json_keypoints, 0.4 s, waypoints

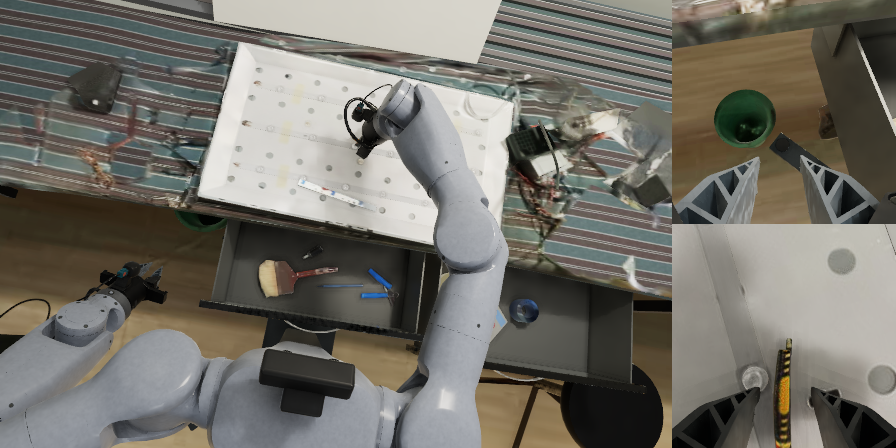R 568 -47 22, 8 25 -97, 95 -32 -1, 29. L 156 371 10, 56 -8 -82, -14 -99 0, 24. Camera 147 26 1015, 19 -5 -98, 18 -98 8
{"right": {"points": [558.8, -77.0, 138.2, 544.9, -39.6, 22.5, 591.2, -55.1, 22.2]}, "left": {"points": [88.4, 381.4, 108.5, 153.0, 349.7, 9.9, 159.3, 393.2, 9.8]}}

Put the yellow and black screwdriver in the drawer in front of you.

{"right": {"points": [557.0, -76.8, 136.4, 556.6, -44.6, 20.4, 575.6, -50.8, 20.3]}, "left": {"points": [88.1, 381.4, 108.3, 152.6, 349.6, 9.8, 158.9, 393.2, 9.7]}}
